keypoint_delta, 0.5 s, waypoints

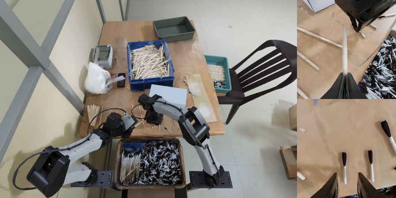R 18 924 408, 1 100 -2, 96 -1 -28, 27. L -105 871 360, 57 69 44, 62 -1 -78, 6. Camera 952, -1 84 54, 100 2 0

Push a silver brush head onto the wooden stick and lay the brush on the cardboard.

R498522498505500497496500500 L500500500497500505504500496
